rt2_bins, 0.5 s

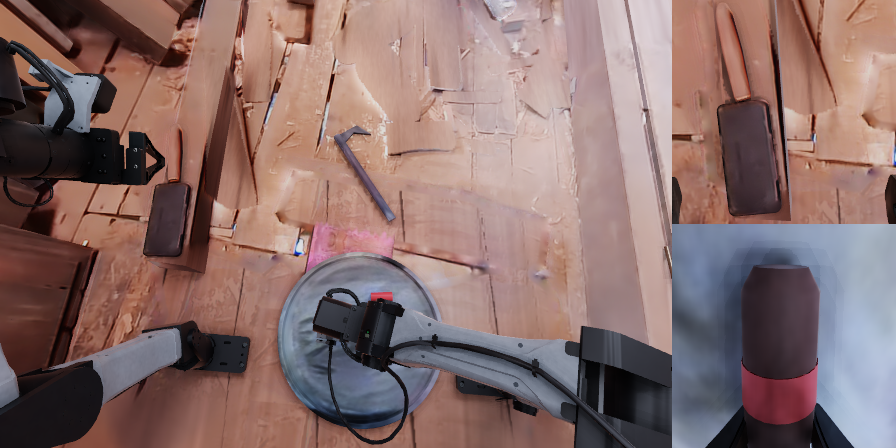R 62 -44 24, 0 -3 -100, 100 -4 0, 27. L 275 354 311, 46 0 -89, -1 -100 0, 98. Camera 52 8 714, 33 6 -94, 8 -100 -3

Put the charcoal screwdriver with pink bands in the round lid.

0 128 128 128 127 128 127 106 128 128 128 128 128 128 0
